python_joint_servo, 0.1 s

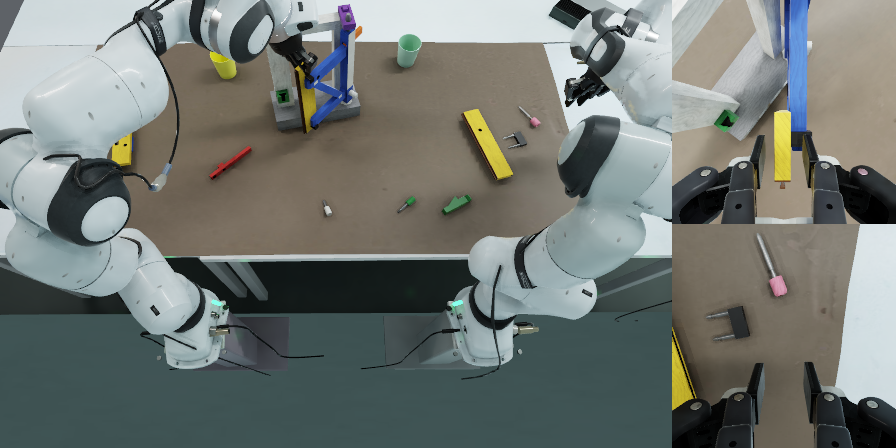R joints -28 -2 -1 -119 4 122 -33, 505 -655 186, 10 0 -99, 8 -100 0, 31. L joints -55 -8 17 -112 0 125 7, 515 83 302, 26 -21 -94, -64 -77 0, 34. Camera -226 3 1034, 40 0 -92, -1 -100 0
right.servo_j([-0.487, -0.036, -0.011, -2.072, 0.062, 2.122, -0.583])
right.gripper.move(0.031)
left.servo_j([-0.951, -0.141, 0.304, -1.960, 0.003, 2.179, 0.123])
left.gripper.move(0.034)

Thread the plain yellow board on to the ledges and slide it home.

right.gripper.move(0.032)
left.servo_j([-0.951, -0.158, 0.304, -1.982, 0.004, 2.191, 0.125])
